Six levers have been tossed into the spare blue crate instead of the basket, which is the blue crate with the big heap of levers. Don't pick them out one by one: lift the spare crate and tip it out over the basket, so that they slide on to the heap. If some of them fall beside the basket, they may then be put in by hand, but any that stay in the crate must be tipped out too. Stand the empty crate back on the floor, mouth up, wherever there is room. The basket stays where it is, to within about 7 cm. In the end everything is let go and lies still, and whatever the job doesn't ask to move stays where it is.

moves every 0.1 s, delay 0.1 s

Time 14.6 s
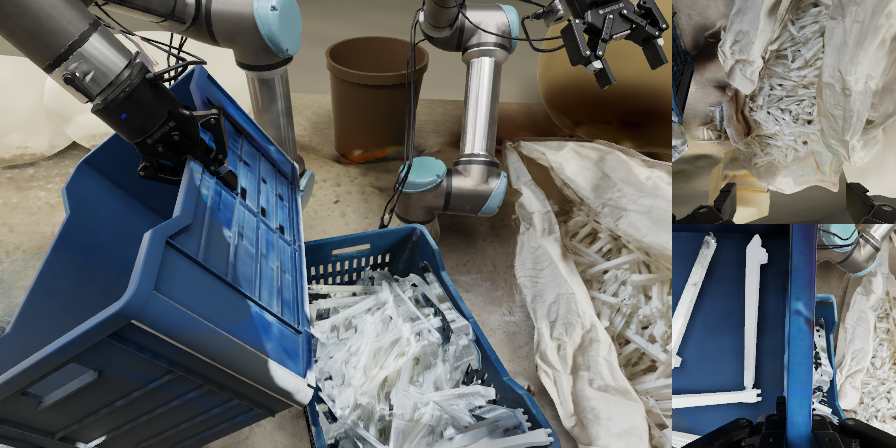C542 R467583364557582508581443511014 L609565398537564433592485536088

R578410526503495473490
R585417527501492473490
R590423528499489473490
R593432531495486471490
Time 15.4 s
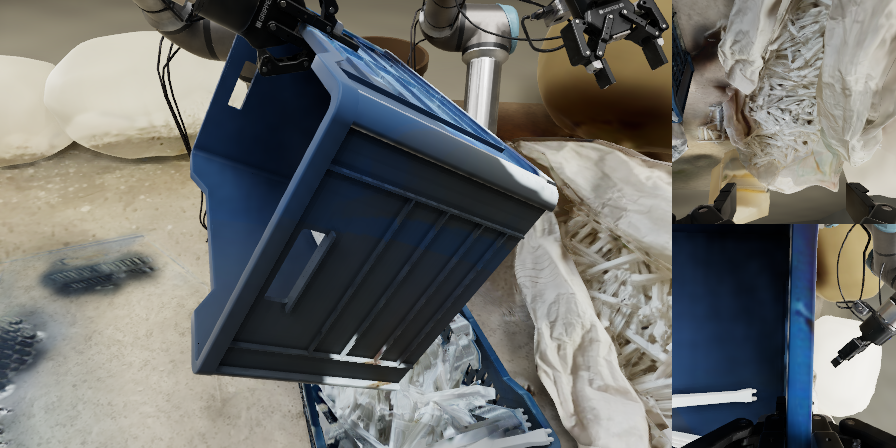C542 R507546380585549520544414524014 L609565398537564433592485536088

R551481524488487466490
R540489514491489467490
R532495504495491467490
R527500491500493468490
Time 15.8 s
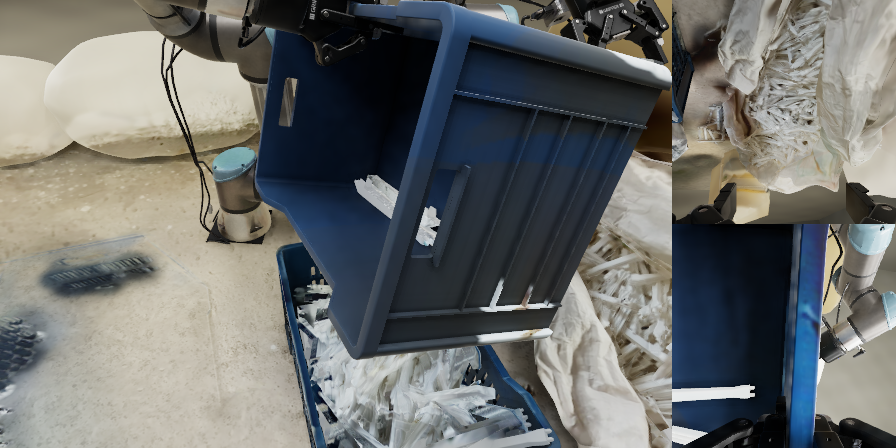C542 R521540387593526528515408537014 L609565398537564433592485536088

R524504480503495469490
R523510469508498471490
R522515461512500472490
R520521450517504473490
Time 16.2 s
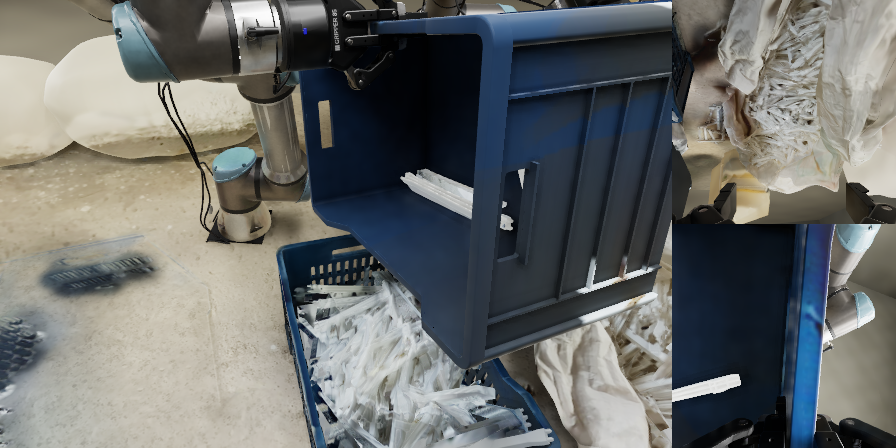C542 R527541384594501533488407535014 L609565398537564433592485536088

R518526441522507474490
R506530432526508475490
R494532426529509475490
R474534427530507474490
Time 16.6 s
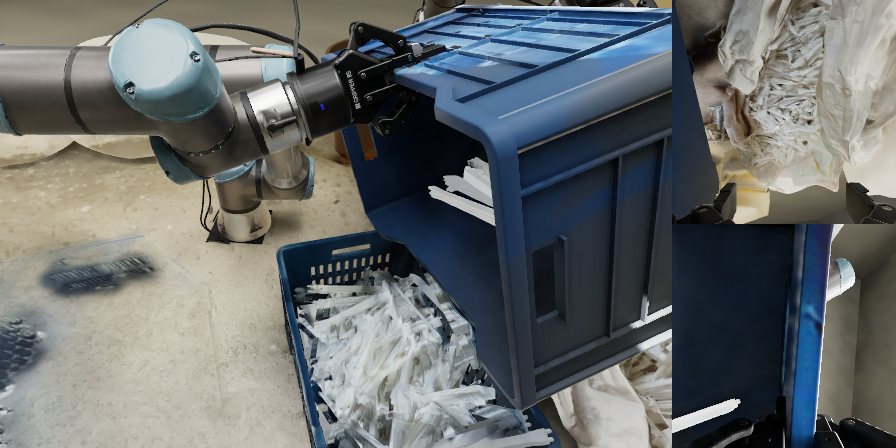C542 R531548370592472527466408519014 L609565398537564433592485536088

R457535428529506472490
R445535441524504471490
R437535454519503471490
R444529469513502476484
